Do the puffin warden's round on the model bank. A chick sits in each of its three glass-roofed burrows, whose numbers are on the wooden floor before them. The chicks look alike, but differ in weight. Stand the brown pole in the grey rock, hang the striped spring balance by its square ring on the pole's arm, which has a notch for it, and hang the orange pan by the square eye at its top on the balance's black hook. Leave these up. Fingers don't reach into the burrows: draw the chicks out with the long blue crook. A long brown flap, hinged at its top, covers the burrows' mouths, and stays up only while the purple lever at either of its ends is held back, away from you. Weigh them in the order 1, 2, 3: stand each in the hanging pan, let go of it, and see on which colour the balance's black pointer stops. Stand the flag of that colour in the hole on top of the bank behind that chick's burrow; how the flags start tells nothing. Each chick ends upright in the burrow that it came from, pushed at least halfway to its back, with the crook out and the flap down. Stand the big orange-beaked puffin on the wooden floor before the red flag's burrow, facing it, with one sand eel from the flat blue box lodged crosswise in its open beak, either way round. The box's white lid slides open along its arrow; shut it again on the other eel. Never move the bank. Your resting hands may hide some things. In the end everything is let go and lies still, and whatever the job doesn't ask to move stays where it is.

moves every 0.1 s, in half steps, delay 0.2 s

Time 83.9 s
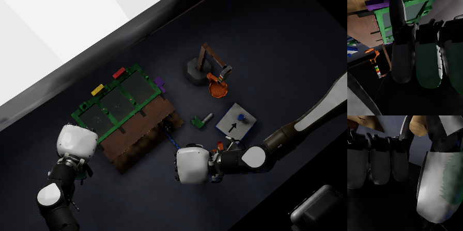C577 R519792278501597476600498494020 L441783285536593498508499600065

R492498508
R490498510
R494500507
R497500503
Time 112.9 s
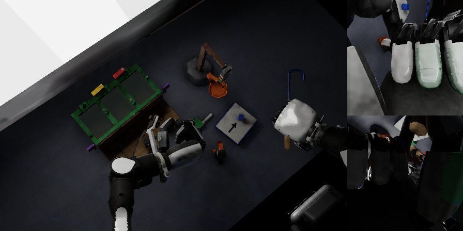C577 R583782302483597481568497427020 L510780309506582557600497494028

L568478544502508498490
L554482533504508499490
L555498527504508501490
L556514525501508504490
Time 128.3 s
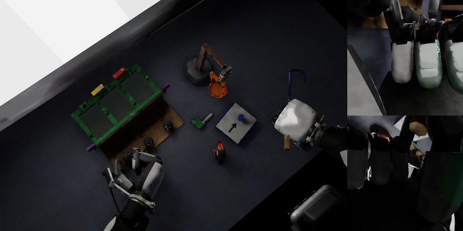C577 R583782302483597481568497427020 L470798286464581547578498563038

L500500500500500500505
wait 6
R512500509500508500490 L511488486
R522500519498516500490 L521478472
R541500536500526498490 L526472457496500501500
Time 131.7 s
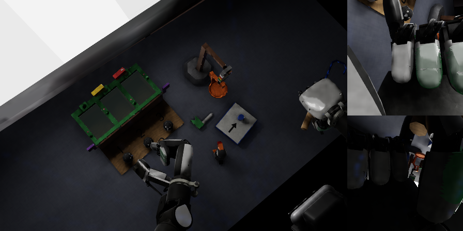C577 R598782315478597488538497408020 L486785288443580520555520581040

L497510532519494498500
L500512527515496499500
L500512518511498498500
L498512516509498498500
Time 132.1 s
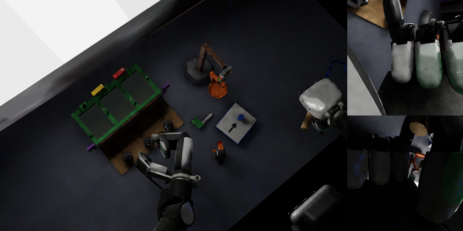C577 R598782315478597488538497408020 L486786293443578526553510585040

L497510514509498498500
L495512513509498498500
L498508508506498499500
L499508506
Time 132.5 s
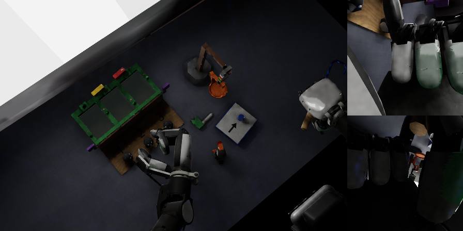C577 R598782315478597488538497408020 L485788295445578530551503586040

L499508506504500499500
L499506504
hold
hold
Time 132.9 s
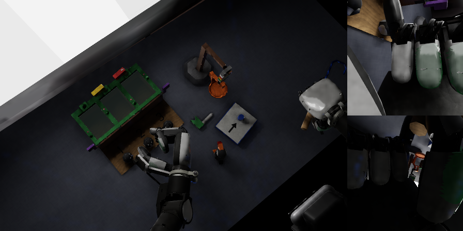C577 R598782315478597488538497408020 L485789296445577532551501586040

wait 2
L500512502
L498524502
L500522500
L502522500
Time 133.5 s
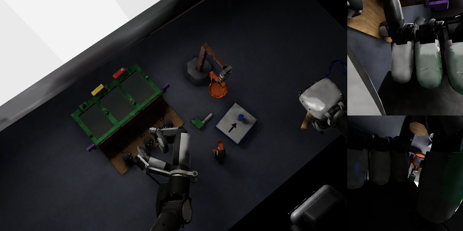C577 R598782315478597488538497408020 L484791297445577532551500586040

L502520500
L500520500
L500520500
L502518500
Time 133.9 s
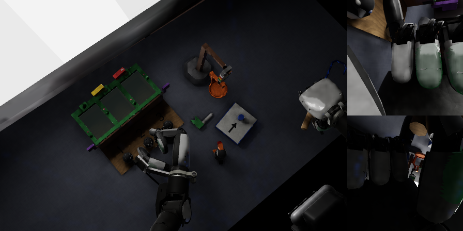C577 R598782315478597488538497408020 L484794296445577532551501586040

L502516500
L502514500
L502514500
L500508500
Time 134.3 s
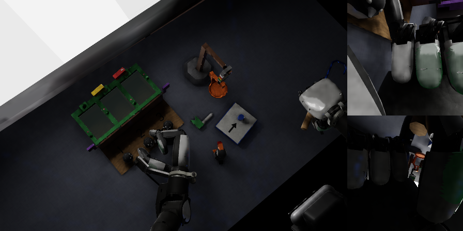C577 R598782315478597488538497408020 L484797297445577532551501586040

L500504500
hold
hold
L500500500502498500460
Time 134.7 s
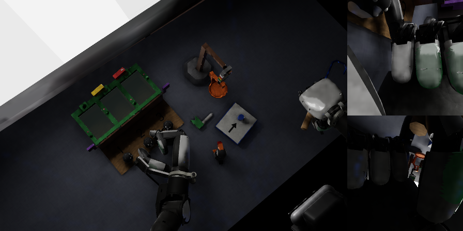C577 R598782315478597488538497408020 L484798297445577532551501586040

L500500500502498500460
L502502500500500500471
L502502500500500500475
L500500500500500500475
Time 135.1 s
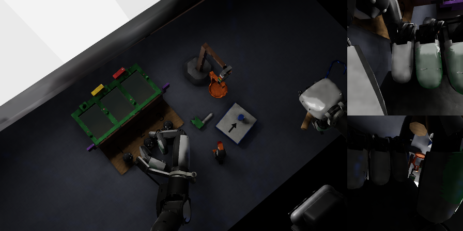C577 R598782315478597488538497408020 L484798297444577533550500586028

L500500500500500500475
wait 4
L500482498
L500462498
L513444505
L522430513504502501490
L541440528505506497490
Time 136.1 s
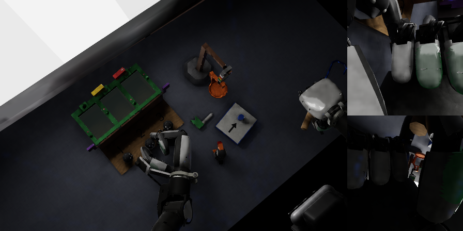C577 R598782315478597488538497408020 L486794296444577531551502586028

L553454539503508497490
L560462544503508497490
L548476533503506495490
L554484535503506497490
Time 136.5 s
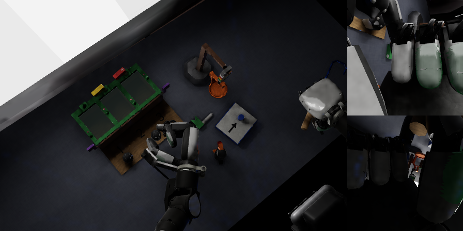C577 R598782315478597488538497408020 L492785302445576534553500585028

L559486540502508498490
L573488547503508497490
L554490535503506497490
L556494531503506497490
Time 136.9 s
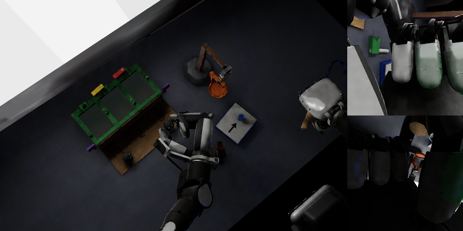C577 R598782315478597488538497408020 L502782309447576537557499582028

L560492534502506500490
L571490541502506498490
L561492530503506497490
L564496527500508498490
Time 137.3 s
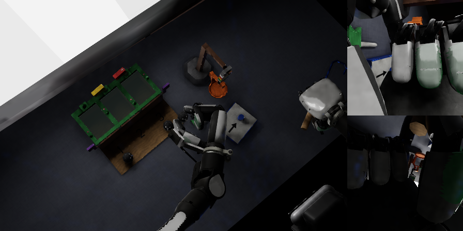C577 R598782315478597488538497408020 L512781314448576539559499581028

L562502526500506500490
L560502526500504498490
L547500519
L540504513498504500490
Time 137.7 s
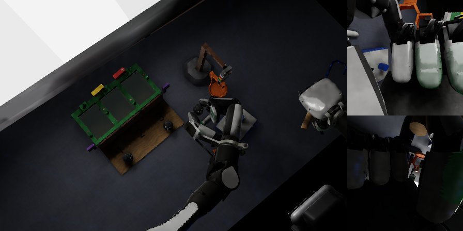C577 R598782315478597488538497408020 L522782318449576540562499579028

L531510509
L527512508
L523508505
L516504510500502500490
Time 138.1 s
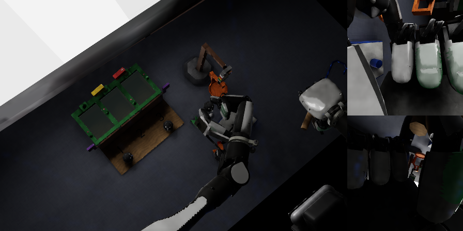C577 R598782315478597488538497408020 L528783320450577540563500578028

L511502515
L507500516
L509498516
L509496516
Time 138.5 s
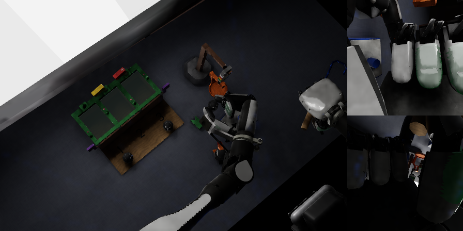C577 R598782315478597488538497408020 L530785322450577540563500578028

L508496518
L507496514
L504496509
L503498505
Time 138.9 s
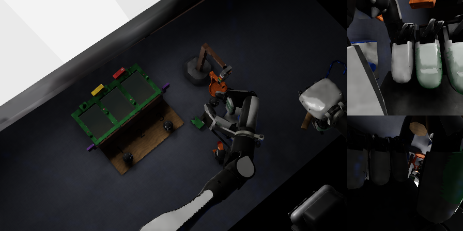C577 R598782315478597488538497408020 L531785324450577540563500578028

L502498502
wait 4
L504498511
L505498522
L508498528
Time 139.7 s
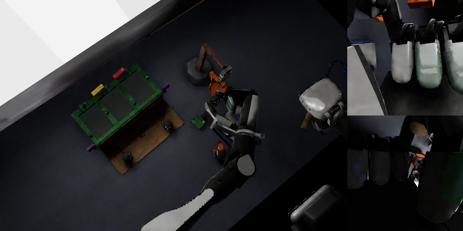C577 R598782315478597488538497408020 L531785325450577540563500578028

L510498529
L512504527
L511508525
L512512521
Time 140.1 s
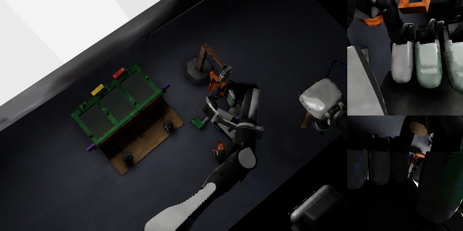C577 R598782315478597488538497408020 L532785330450576541563500578028

L510514519
L507510514
L506510510
L505514507
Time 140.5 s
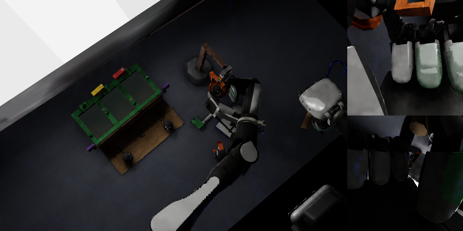C577 R598782315478597488538497408020 L533787334450577541563500578028

L504514509
L503516505
L502516500
L500512498
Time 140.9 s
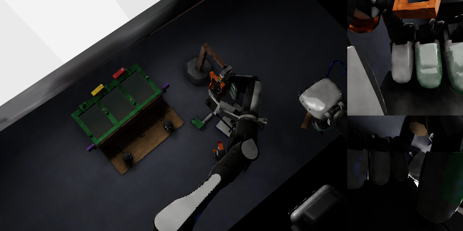C577 R598782315478597488538497408020 L534788335450576541563499578028

L500508498
L500504498
hold
hold
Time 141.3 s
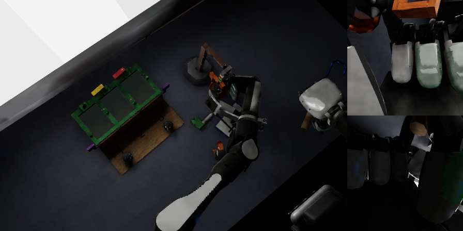C577 R598782315478597488538497408020 L534790335450576541563500578028

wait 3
L500502500498500500520
L500500500500500500520
L500500500500500500517
L498500500500500500510
L500500500500500500507
L498500500500500500506
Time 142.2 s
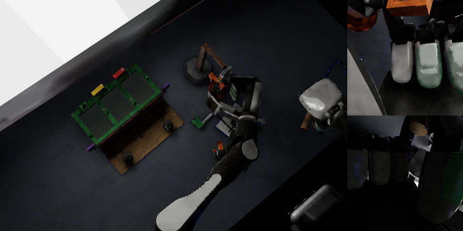C577 R598782315478597488538497408020 L534790335450576541563500578037

L498500500500500500505
L498500500500500500505
L500500500500500500505
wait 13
L498506500
L498512500
L498510500
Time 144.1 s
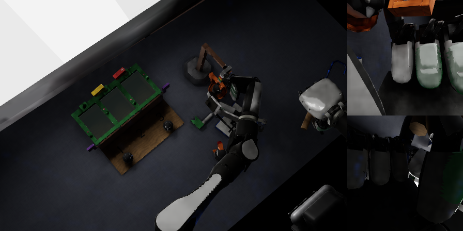C577 R598782315478597488538497408020 L534790335450577541563499578039

L500506500
L504502501
hold
hold
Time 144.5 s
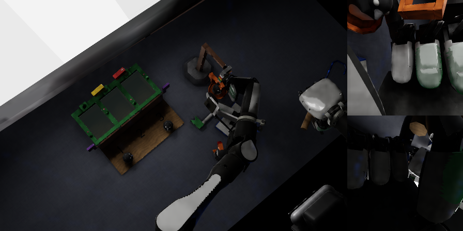C577 R598782315478597488538497408020 L534791335450576541563500578039

L502500500500500500460
L502500500500500500460
L502500500500500500474
L500500500500500500475
L500500500500500500475
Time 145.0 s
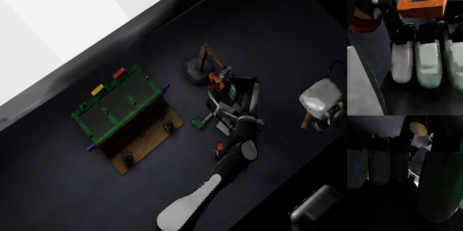C577 R598782315478597488538497408020 L534791335450577541563500578028

L500500500500500500475
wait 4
L500486498500502500490
L501472496500506500490
L497464487
L485462478
L478474468
